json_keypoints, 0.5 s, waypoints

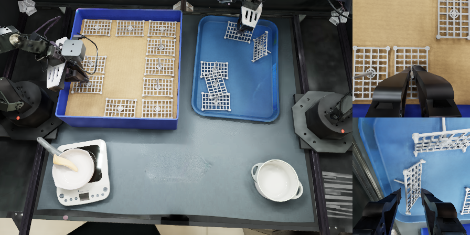R 331 -203 50, 5 19 -98, -98 19 -1, 35. L 77 288 106, -1 -45 -89, -100 -2 3, 1. Camera -277 -1 813, 32 1 -95, 4 -100 0
{"right": {"points": [324.8, -226.7, 167.6, 358.1, -208.5, 50.4, 303.6, -198.2, 49.7]}, "left": {"points": [78.9, 341.9, 213.0, 66.9, 287.3, 106.3, 87.9, 287.7, 105.7]}}

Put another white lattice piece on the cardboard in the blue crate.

{"right": {"points": [304.0, -223.6, 169.6, 330.2, -203.3, 52.3, 288.5, -195.8, 52.0]}, "left": {"points": [78.1, 342.7, 211.8, 54.1, 288.1, 105.4, 98.7, 288.5, 104.4]}}
